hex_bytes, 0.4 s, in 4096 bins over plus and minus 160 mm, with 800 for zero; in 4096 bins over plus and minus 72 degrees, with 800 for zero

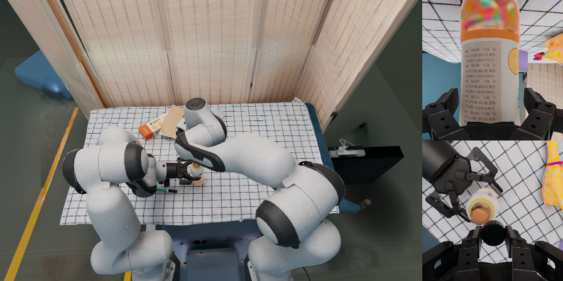R -61 964 574, 0 100 0, 56 0 83, 27. L -80 1105 565, 95 28 14, -15 0 99, 75. Camera 1219, -1 83 56, 100 1 0

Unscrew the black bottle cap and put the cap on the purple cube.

6BAA1185D801802990FEC7FE7F77287FE804808004
